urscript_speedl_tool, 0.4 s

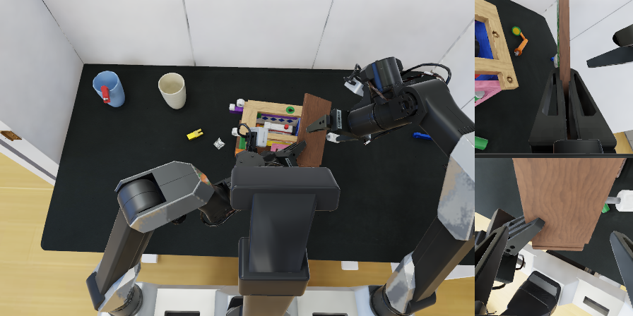R 196 705 357, -55 82 14, 84 55 4, 94. L 141 738 347, 72 14 68, 51 -76 -39, 8. Camera 968, -1 92 39, 100 1 0

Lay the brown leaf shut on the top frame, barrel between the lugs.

speedl(in_tool([0.004, -0.038, 0.038, 0.28, 0.03, 0.33]), a=5) # right
rq_move(0) # right
speedl(in_tool([-0.020, -0.033, 0.011, 0.07, -0.38, 0.33]), a=5) # left
rq_move(255) # left
